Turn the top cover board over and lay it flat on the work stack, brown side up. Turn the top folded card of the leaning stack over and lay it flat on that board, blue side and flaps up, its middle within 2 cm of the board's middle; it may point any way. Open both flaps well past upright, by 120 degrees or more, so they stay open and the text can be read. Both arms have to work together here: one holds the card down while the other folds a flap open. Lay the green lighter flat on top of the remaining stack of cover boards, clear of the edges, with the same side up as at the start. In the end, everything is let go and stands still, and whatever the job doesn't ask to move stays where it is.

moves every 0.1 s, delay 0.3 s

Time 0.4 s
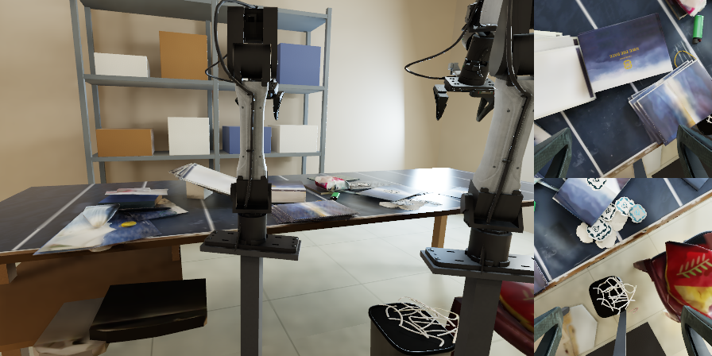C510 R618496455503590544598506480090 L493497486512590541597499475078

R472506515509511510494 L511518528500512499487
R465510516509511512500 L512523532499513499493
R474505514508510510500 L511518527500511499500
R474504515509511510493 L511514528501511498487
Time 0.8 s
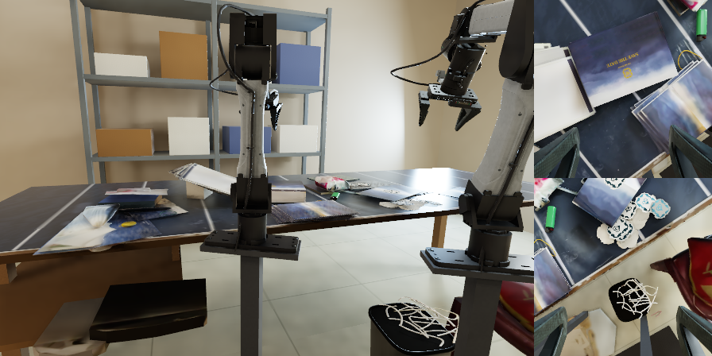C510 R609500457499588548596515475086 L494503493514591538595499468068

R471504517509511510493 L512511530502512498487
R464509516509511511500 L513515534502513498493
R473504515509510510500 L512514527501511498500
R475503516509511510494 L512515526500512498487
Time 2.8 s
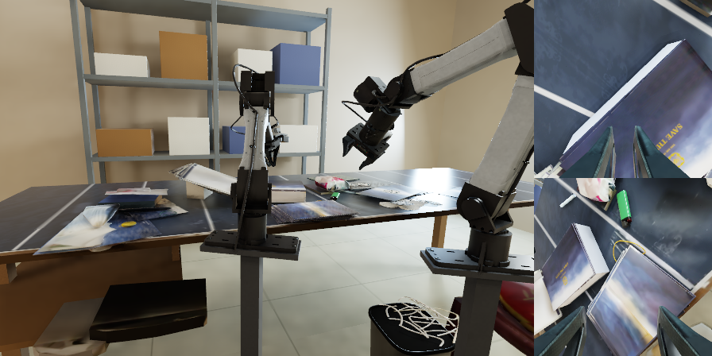C510 R558526470479572567567560457056 L502537532525595519573494432018

R469501519509511513494 L507523504497502498500
R461506519510511514500 L507523506498502498500
R469503515508509512500 L506516505499502498500
R470499517509510514493 L506510503500502497500
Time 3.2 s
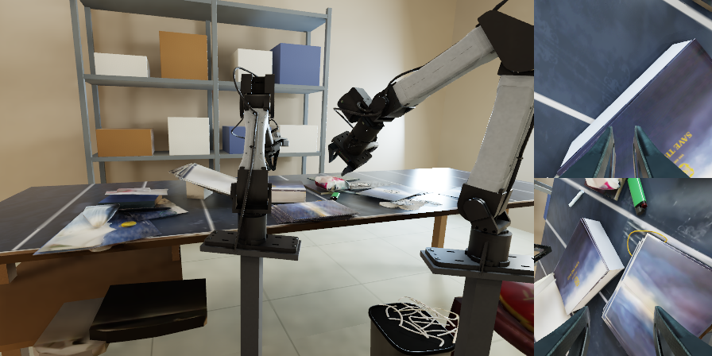C510 R548531473477567571558568455050 L502542533526595518573493432018

R469498519510510515494 L506507501499502497500
R461503520510511515500 L506507500499502498500
R467500516509508513500 L506507498498502498500
R466494518510509514494 L506507498498502498500
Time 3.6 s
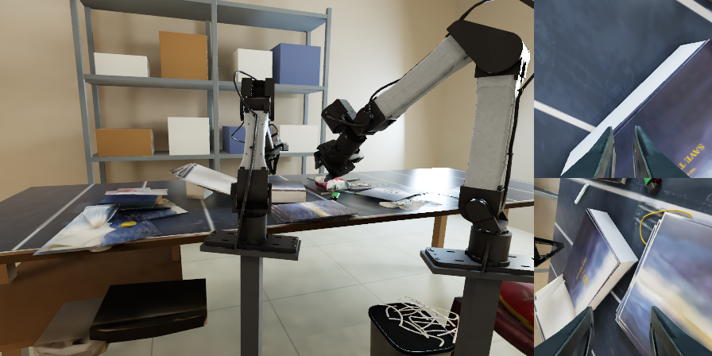C510 R538537475476562575549574454044 L502545535526595518573494431018

R465491521511510516494 L505507498498502498500
R458497522511511517500 L504505498
R466498516509508514500 L503503499
R469500517508508513500
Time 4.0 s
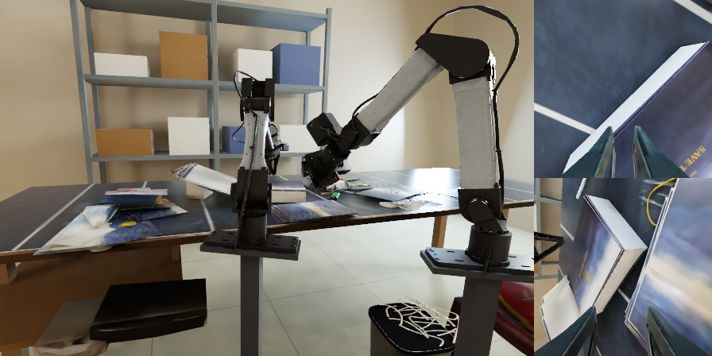C510 R528543478475557578540580455039 L503546535527595518572493431018

R471498520508509513500
R469498522508509513500
R473502518507507511500
R479502516506506509500
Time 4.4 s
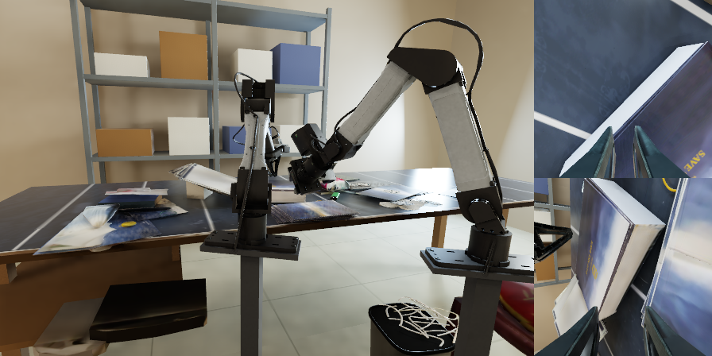C510 R516547482475549583527586457037 L504547535528595517571491430018

R483500516505505508500
R485499514505505507500
R488498512505504506500
R489499510504504505500
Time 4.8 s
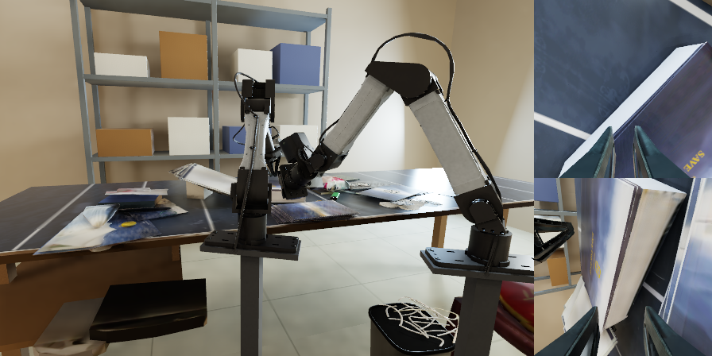C510 R510551486475545586520589459037 L504547535528595517571491430018

R490499509504503504500
R490499508503503504500
R490499508503503504500
R490500507503502504500
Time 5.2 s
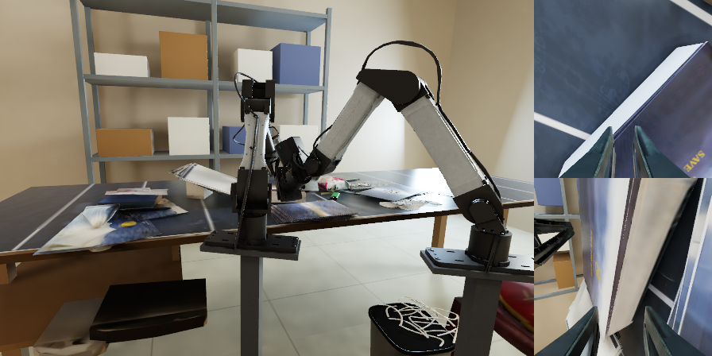C510 R507552489475543587516590460037 L504547535528595517571491430018

R492499505503502503500
R494498504503502502500
R495496503502502502500
R495495503503502502500
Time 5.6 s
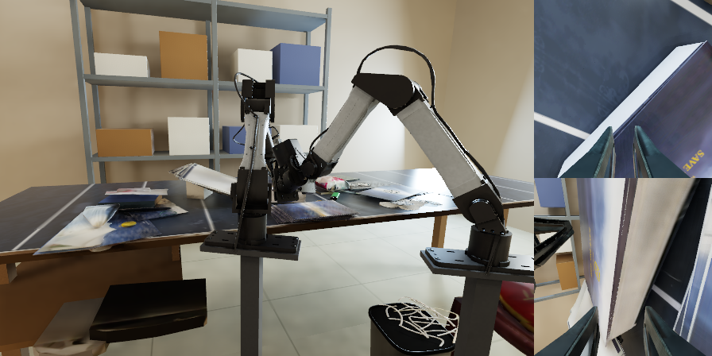C510 R505554490475541588514591461037 L504547534528595516571491430018

R495496503502501502500
R495497502502501502500
R496497502
R498499501
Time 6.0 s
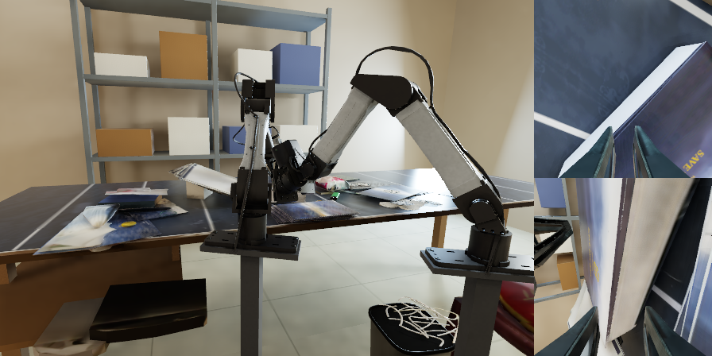C510 R505554491476541588513591461037 L504547535528595517571491430018

hold
hold
hold
hold
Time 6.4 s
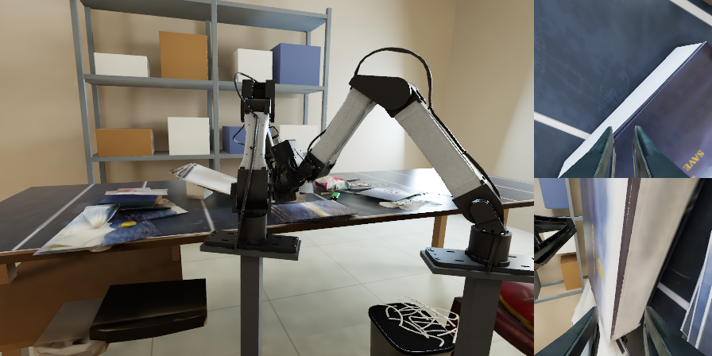C510 R504553491476539589511592463037 L504547535528595517571491430018

L501505500
L503509499
L503514499
L502518498
L501512496
L501506495500499500500
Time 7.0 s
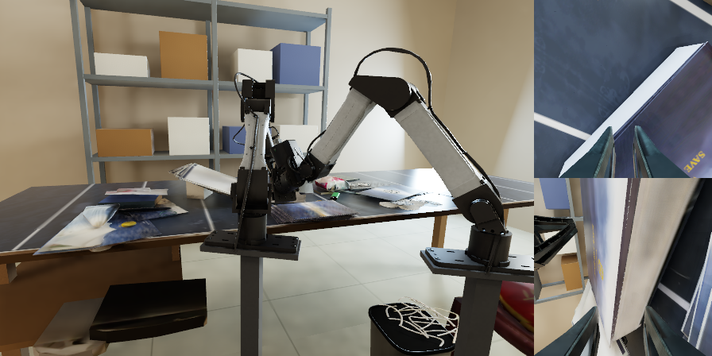C510 R504553491476539589511592463037 L504548535528595516571491430018

L500502490498499500500
L500502485494499500500
L500501479492499500500
L501501475490499500500
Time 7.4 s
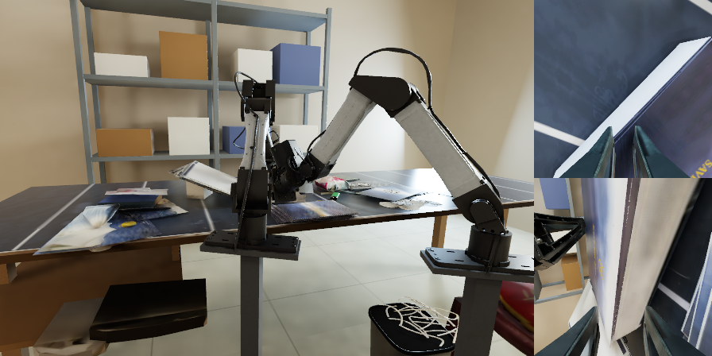C510 R504553491476539589511592463037 L504551534528595516571491430018

L501500470490499500500
L500500465490499500500
L500500466490500500500
L500499473491499500500
L501498483493499500500
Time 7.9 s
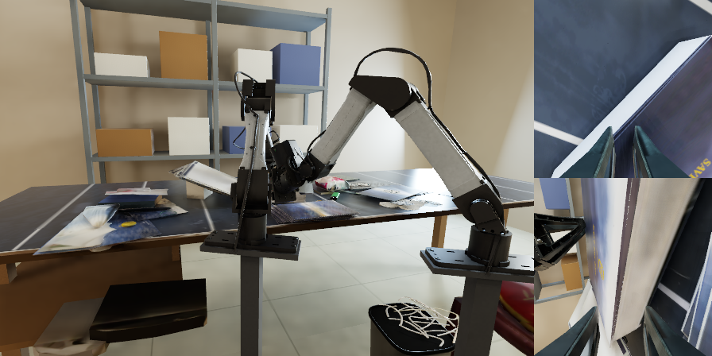C510 R504553491476539589511592463037 L504551532528595515571490430018

L501497487493500500500
L500492489494500500500
L501488495495499500500
L501485497496499500500
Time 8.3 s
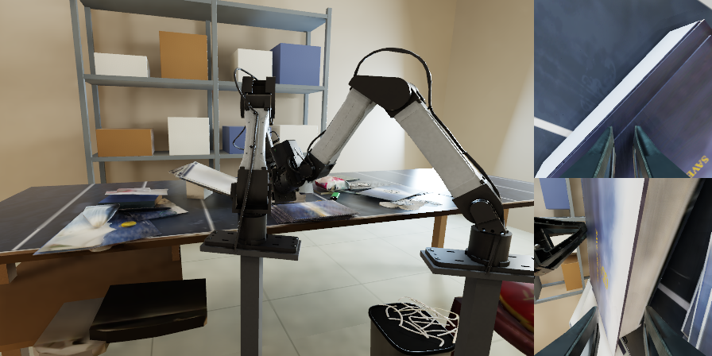C510 R504553491476539589511592463037 L504551529528595511571487431018

L501483497497499500500
L499489496499507498494
L498495497502514497494
L498500499504520495493
